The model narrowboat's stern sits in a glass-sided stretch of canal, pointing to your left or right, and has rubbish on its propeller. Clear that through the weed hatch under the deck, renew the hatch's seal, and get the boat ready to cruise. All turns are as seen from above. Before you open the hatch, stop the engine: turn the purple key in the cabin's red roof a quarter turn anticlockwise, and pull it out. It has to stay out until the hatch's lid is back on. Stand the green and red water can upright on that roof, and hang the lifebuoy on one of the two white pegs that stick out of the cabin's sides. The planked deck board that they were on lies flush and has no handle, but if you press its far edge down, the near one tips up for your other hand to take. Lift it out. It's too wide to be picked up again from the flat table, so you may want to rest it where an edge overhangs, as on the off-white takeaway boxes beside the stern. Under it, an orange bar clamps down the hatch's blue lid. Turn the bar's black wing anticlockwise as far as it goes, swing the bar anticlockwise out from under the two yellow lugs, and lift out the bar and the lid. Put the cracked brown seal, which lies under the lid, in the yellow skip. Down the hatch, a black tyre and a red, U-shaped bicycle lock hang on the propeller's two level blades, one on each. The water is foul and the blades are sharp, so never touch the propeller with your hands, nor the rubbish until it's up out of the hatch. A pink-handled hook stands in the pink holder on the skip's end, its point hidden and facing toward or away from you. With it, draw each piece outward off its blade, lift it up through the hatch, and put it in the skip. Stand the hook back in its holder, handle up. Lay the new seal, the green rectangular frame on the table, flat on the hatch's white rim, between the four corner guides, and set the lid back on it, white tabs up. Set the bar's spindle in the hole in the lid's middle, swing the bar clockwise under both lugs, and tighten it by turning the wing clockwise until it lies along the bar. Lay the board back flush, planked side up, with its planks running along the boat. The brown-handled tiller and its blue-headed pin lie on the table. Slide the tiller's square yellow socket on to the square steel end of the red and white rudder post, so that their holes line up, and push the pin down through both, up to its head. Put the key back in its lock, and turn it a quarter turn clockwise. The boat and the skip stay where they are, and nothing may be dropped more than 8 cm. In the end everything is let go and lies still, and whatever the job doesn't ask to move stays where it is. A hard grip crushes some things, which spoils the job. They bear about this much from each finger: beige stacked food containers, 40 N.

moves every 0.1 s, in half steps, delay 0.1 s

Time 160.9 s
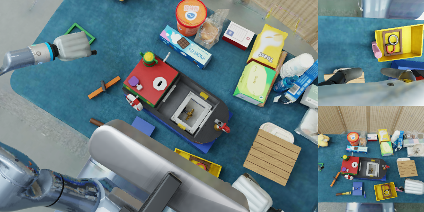C580 R560717224495600497416498554035e577623175 L428737336493599492594510532037e374640275

R534488514495522503500 L477536528501476502500e492536495
R541486517491528505500 L473540540505472504500
R535488516496520500500 L476536526501476502500
R534486517496520500500 L476536526501476502500
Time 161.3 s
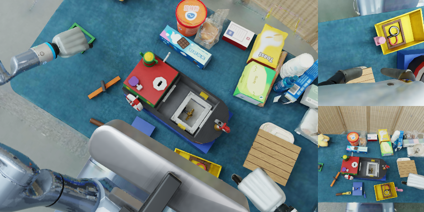C580 R566715227492600494425498566035e577620174 L423744342491599493588511547037e371650273

R538484521491526505500 L473542537505472504500
R534486517495522503500 L476536526501476502500
R533488515497520502500 L477536523500476500500
R533488515495520503500 L476536533504476502500
